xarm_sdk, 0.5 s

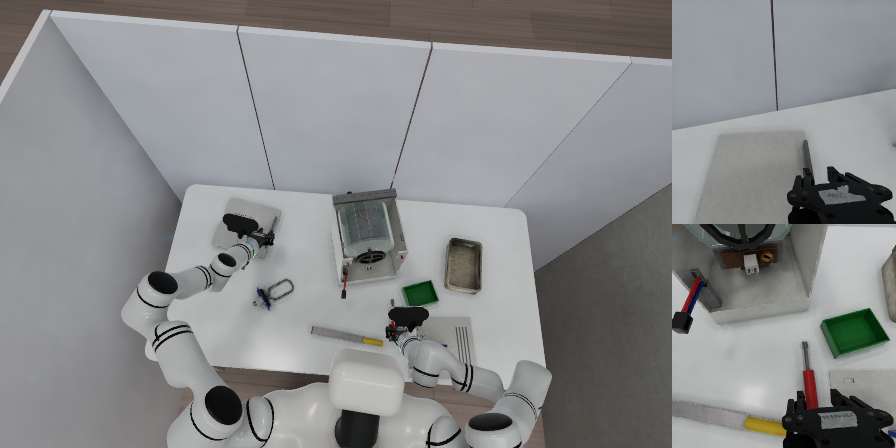R 265 -144 59, 40 6 -92, 12 -99 -1, 37. L 513 286 93, 63 -11 -77, -17 -99 0, 26. Camera 34 44 1269, 41 2 -91, 9 -100 2
right.set_servo_cartesian([265.3, -143.9, 59.3, -179.5, -23.8, 6.7])
right.set_gripper_position(503)
left.set_servo_cartesian([513.5, 285.8, 92.8, -179.9, -40.0, -9.7])
left.set_gripper_position(351)

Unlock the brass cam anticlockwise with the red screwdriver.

right.set_servo_cartesian([277.8, -142.1, 28.0, -179.6, -23.8, 6.7])
right.set_gripper_position(495)
left.set_servo_cartesian([513.5, 285.6, 92.8, -179.9, -40.0, -9.7])
